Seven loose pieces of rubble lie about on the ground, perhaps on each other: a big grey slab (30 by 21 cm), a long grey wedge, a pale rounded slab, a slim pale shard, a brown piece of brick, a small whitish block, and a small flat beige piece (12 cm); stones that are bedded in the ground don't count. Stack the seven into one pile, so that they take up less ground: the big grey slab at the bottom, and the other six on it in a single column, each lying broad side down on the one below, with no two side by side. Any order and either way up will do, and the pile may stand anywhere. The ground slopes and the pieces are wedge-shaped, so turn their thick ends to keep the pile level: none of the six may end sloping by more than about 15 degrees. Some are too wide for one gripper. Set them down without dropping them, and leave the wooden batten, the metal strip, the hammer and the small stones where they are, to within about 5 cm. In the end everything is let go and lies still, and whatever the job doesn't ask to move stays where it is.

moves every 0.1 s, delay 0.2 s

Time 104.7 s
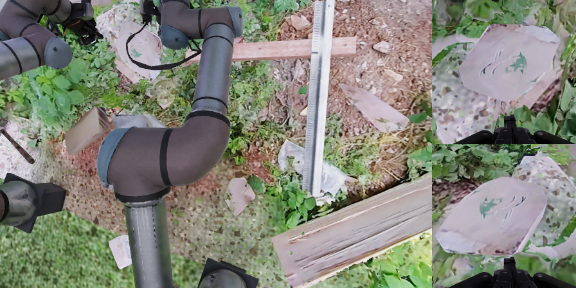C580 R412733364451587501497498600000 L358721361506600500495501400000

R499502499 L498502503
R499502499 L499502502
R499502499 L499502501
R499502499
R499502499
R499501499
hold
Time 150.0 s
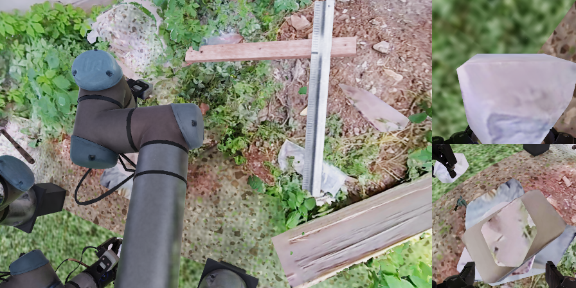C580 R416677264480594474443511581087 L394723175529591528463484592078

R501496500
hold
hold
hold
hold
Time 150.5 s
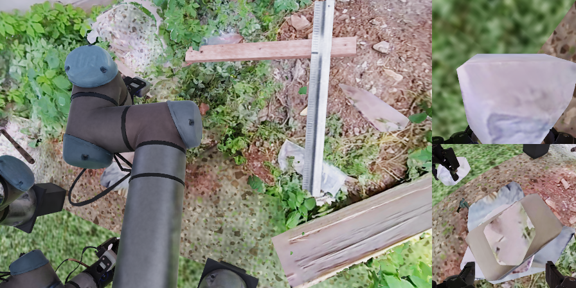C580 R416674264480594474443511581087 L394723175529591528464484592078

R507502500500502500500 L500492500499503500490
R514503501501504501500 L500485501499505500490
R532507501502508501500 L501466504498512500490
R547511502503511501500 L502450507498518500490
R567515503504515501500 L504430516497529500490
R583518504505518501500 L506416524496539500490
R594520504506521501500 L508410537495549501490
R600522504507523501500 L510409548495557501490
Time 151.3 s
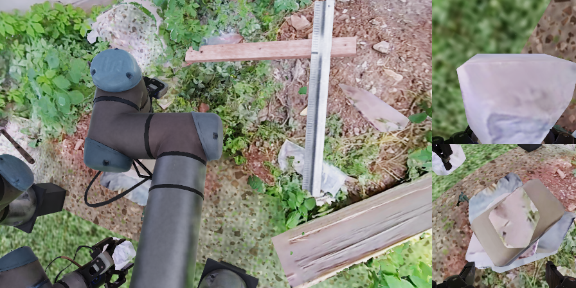C580 R429677265477595478452508587087 L395709177533592520481486597078

R604523504507524501500 L512415561495562501490
R605523504508524500500 L514422569495564502490
R580518503506518500500 L512439559496553501490
R581518503506518500500 L515444570495556501490
R583518503506519500500 L517448580495559502490
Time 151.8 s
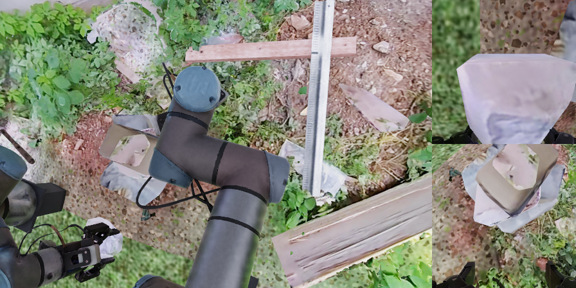C580 R460683267472596492474501596087 L397686191534594496535491593078

R591520504506521499500 L520458592495560502490
R599522504507522499500 L522465603495560503490
R603524504507523499500 L524480612496556503490
R606524504507524498500 L526492620496551503490
R607524504507524498500 L524509615496540502490
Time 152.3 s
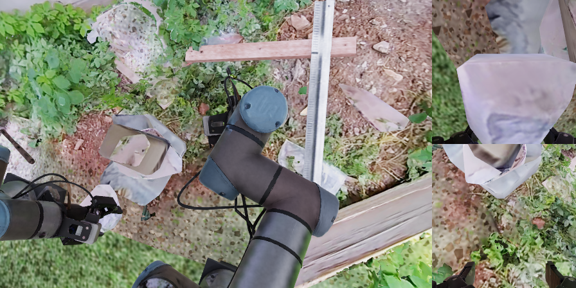C580 R486688269473596504494494600087 L402675212524595478576496565078

R607524504506524498500 L522524608497529501490
R608525504506524497500 L516532584497518500490
R608524504506524497500 L510535558498510500490
R609524505506524496500 L506527534499505500490
R609524505506524496500 L504517518
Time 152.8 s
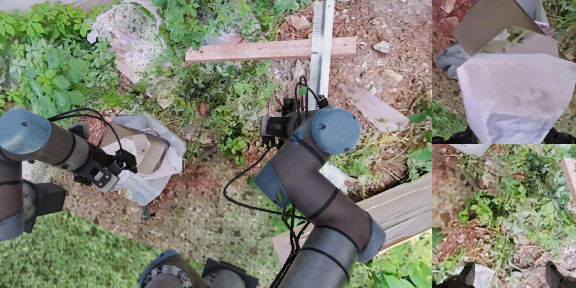C580 R519695270478596517518487597087 L408679241513594469593499537078

R609524505506524496500 L502509509
R609524505506524496500 L501504504
R608524505506524495500 L501502502
R608524504506524495500
R608525504505524495500
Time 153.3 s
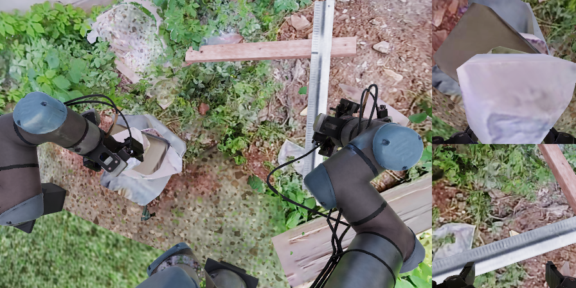C580 R552702272488595527541480589087 L409684245512594469594500535078

R608525504505524495500
R601523504504523495500
R593521504504521495500
R575518503503517496500
R559514502502513497500
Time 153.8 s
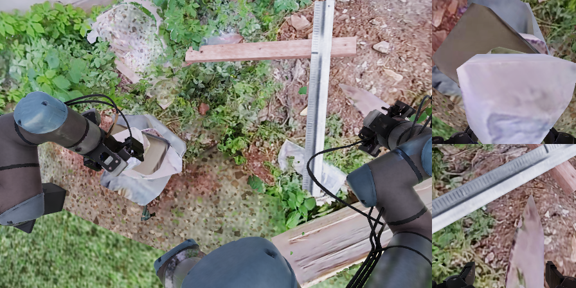C580 R583709273500594534560473575087 L409684245512594468594500535078

R539510501501509498500
R523507501501505499500
R512505500500503499500
R505504500
R502503500
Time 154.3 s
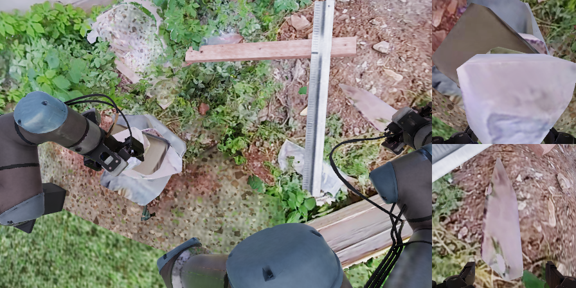C580 R598712274507593535567470568087 L409684245512594468594499535078

R501502500
R500502500
R500502501
hold
hold
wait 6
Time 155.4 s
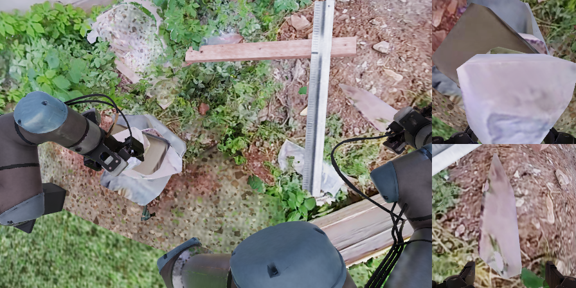C580 R598712274507594535568470567087 L409684245512594468594499535078

hold
R496504503 L500502500
R492507506 L500504500
R482517515498500501500 L500506500
R474526522497501501500 L500508500
R473538526497501501500 L500507500
R475546529497501501500 L500505500
R483545524 L500503500
R491540520 L500502500
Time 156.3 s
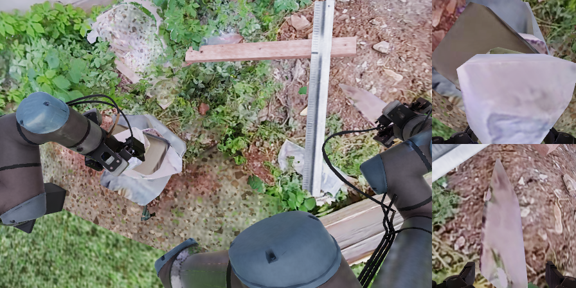C580 R592719280507594533568472567087 L409685245512594468594499535078

R496531514
R499524509
R500515506
R500509503
R500505501
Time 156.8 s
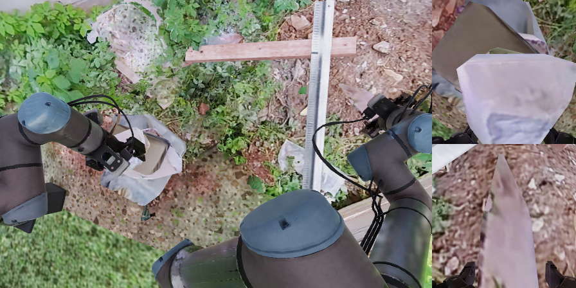C580 R590730285506595532569473568087 L409686245512594468594499535078

R500502500
hold
hold
R500500500500500500460 L500500500500499500514
R500500500500500500460 L500500500500499500509
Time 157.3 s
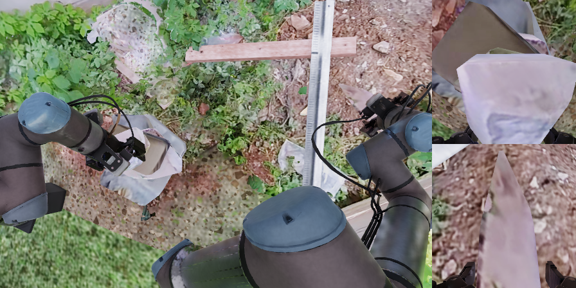C580 R590731285507595532569473568087 L409686245512594468594499535078

R500500500500500500460 L500500500500499500509
L500499500500500500509
R500500500500500500460 L500499500500500499509
R501500500500500500460
R501500500500500500460
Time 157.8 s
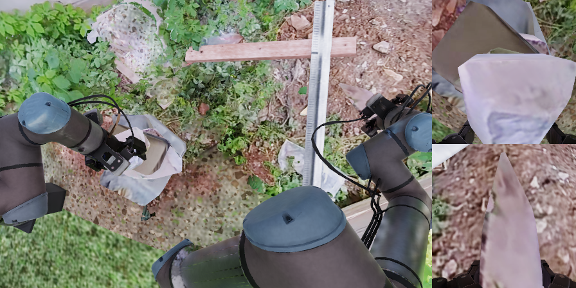C580 R590731285506595532569473568074 L409686245512594469594500535087

R501500500500500500460
hold
hold
hold
hold
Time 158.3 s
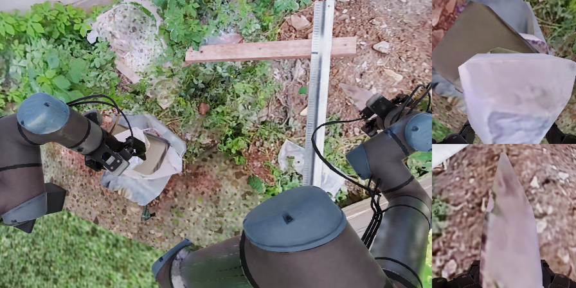C580 R590731285506595531569473568074 L409686245513594469594499535087

L499495502
L499489504
R500497500 L497475508
R500494500 L496462511
R500486500 L496451510
R500477500 L497444509
R501469500 L498449506
R501465500 L499456503
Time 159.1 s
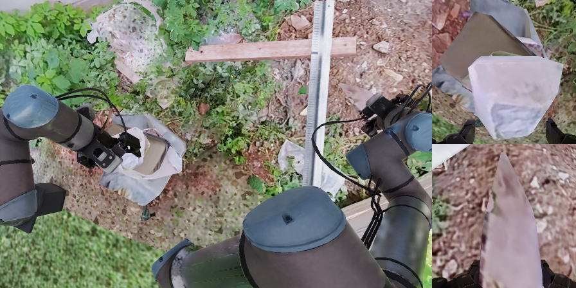C580 R590730285506595531569473568074 L408676248513594468594499535087

R501469500 L499470502
R501474500 L500481501
R501482500 L500489500
R501488500 L500494500
R501492500 L501497500
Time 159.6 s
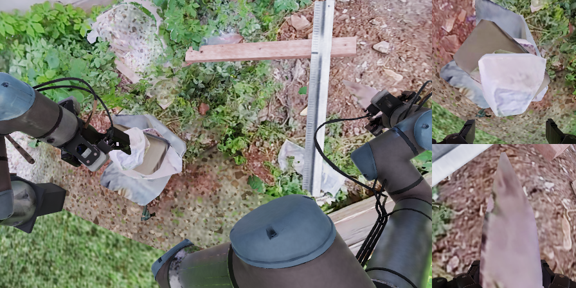C580 R590722285506595531569473568074 L408666249513594468594499535087

R501495500
R501496500
hold
hold
hold
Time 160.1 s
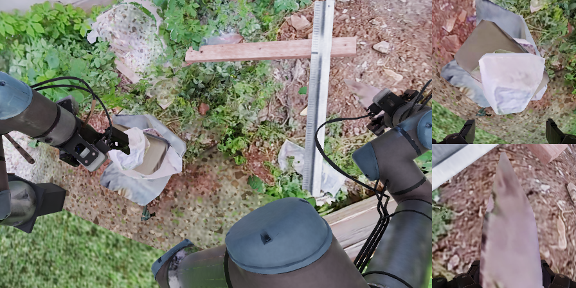C580 R590720285506595531569473568074 L408665249513594469594499535087

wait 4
R497493500 L494498503500498500500
R495486500 L489494506500496500500
R484470498499500500490 L475486514500490500500
R473458496498500500490 L463479522499485499500
R454448493496500501490 L447470531499478499500
R438441490495500501490 L436463538499473498500
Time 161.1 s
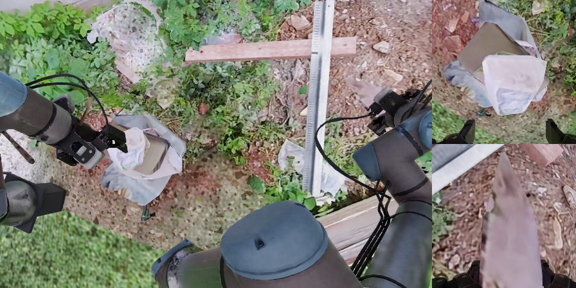C580 R588715285507595531569473568074 L405663251515594469592499540087

R423442488494500501490 L427458542499469498500
R412444486494500501490 L421455545500467497500
R405450484493500502490 L418454546500465497500
R400455483493500502490 L417454547500465497500
R397460482492500502490 L416454547500465497500
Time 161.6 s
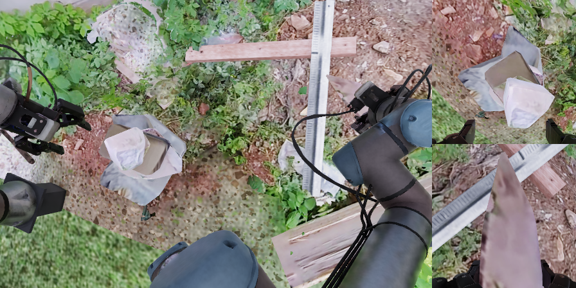C580 R568697282506596526569477569074 L385651263525593474576497565087

R395464481492500502490 L416454547500465497500
R393468481492499502490 L422457544500468498500
R393471481492499502490 L428460540501470498500
R392474481491499502490 L443467532501476498500
R391476481491500502490 L455474525501481499500
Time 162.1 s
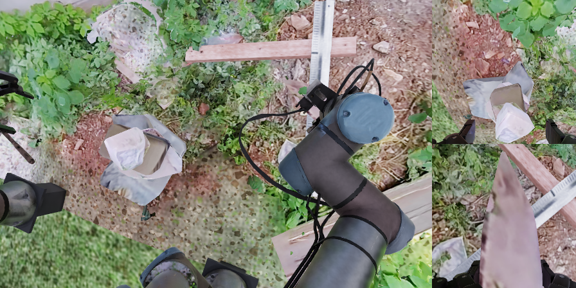C580 R537686277504598519569484571074 L361638277535593485548496587087

R391478480491500502490 L470483516501487499500
R390480480491500502490 L482489510500492499500
R390482480491500502490 L490494505500496499500
R390483480491500502490 L495496503
R390485480491500502490 L497498501
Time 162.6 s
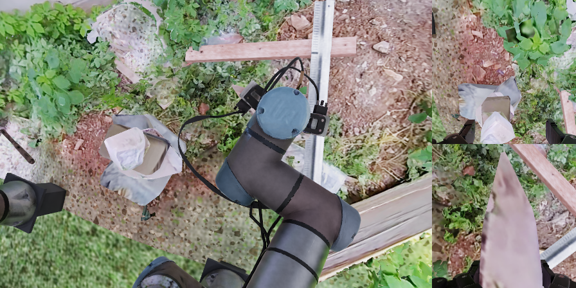C580 R504678273502599510569491572074 L350632283538592491534495594087

R390486479492500502490 L498498501
R390488479492500501490 L499499500
R390489480493500501490
R390490480493500501490
R390491480494500501490
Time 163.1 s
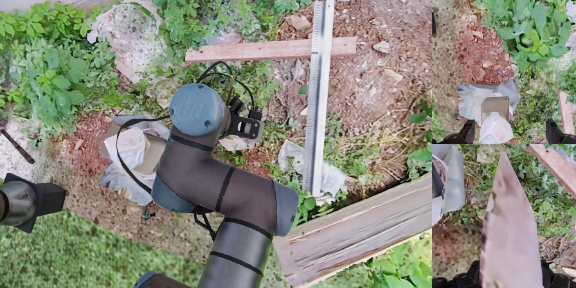C580 R471674267500600502569499572074 L350632283538592491533495594087

R390493480494500501490
R389495481495500501490
R389499481496500500490
R389502481
R397507482
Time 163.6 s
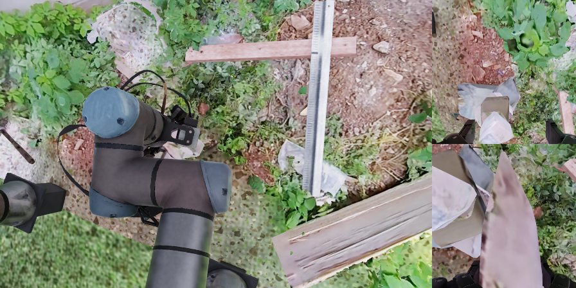C580 R438672262498600496569504572074 L350631283538592492533495594087

R405510483
R425514486
R442516489
R463514493
R478510496
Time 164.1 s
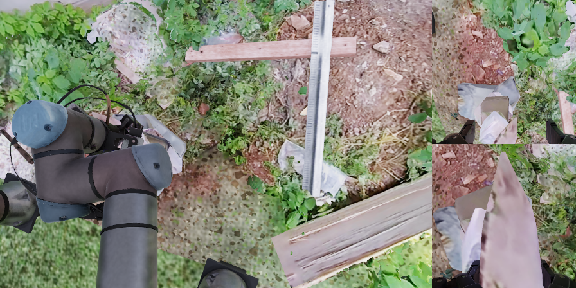C580 R410674257499600495569504572074 L350631283538592492533495594087

R488506498
R494504499
R497502499
R498502499
R499502499
